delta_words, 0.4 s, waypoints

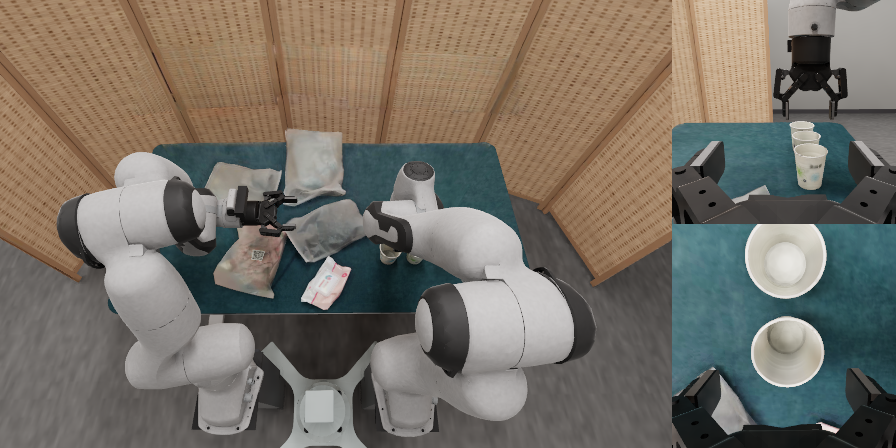R 192 984 497, 0 100 0, 1 0 -100, 85. L -113 931 545, 100 0 1, 1 0 -100, 85. Camera 1141, 1 88 48, 100 -1 0

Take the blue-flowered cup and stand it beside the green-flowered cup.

done
